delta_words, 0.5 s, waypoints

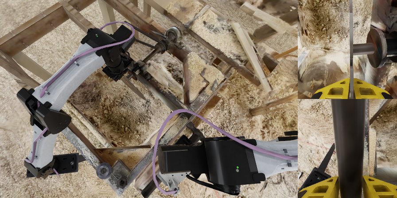R 127 508 -40, -8 99 -7, -70 0 72, 26. L -90 591 292, 9 99 10, 67 -13 73, 2. Camera 722, 5 96 29, 100 -5 0

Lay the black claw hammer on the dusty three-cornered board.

R left 1 tipaway 0 close 26 L right 4 up 35 away 7 tipaway 5 tipright 5 close 2
